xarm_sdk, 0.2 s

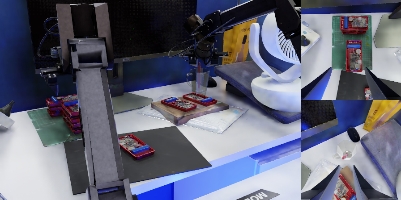R 551 -315 144, 58 -45 -68, -60 -80 2, 33. L 540 195 139, 45 1 -89, -1 -100 -2, 80. Camera -327 438 427, 81 -48 -35, -51 -86 -1
right.set_servo_cartesian([550.9, -315.1, 144.2, 178.4, -47.3, -35.6])
right.set_gripper_position(316)
left.set_servo_cartesian([539.6, 195.1, 138.5, -178.8, -27.0, -1.4])
left.set_gripper_position(775)

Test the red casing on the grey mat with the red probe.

right.set_servo_cartesian([553.2, -313.8, 149.9, 179.2, -48.1, -36.1])
left.set_gripper_position(777)
